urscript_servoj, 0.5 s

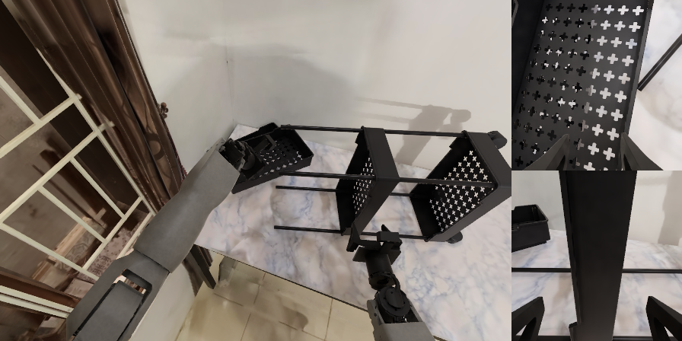R joints 28 -5 1 110 -5 -1 -8, 475 -253 159, 98 -10 -16, -10 -99 0, 80. L joints 30 20 -36 -77 -14 45 41, 714 65 157, 46 -33 -82, -80 -56 -23, 41. Torso joints -205. Base. Head 0 52. Camera 162 59 833, 62 1 -79, -1 -100 -2
servoj([0.4835, -0.0856, 0.0181, 1.9177, -0.0910, -0.0209, -0.1455]) # right
rq_move(28) # right
servoj([0.5227, 0.3425, -0.6269, -1.3396, -0.2413, 0.7904, 0.7147]) # left
rq_move(138) # left
set_torso([-0.205])
set_base([0.000, 0.000, 0.0000])
set_head([0.0000, 0.9131])

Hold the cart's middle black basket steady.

servoj([0.4818, -0.0856, 0.0168, 1.9167, -0.0910, -0.0231, -0.1455]) # right
rq_move(29) # right
servoj([0.6436, 0.3364, -0.7380, -1.2213, -0.2333, 0.7988, 0.9062]) # left
rq_move(135) # left
set_base([0.000, 0.000, 0.0004])
set_head([0.0000, 0.9161])
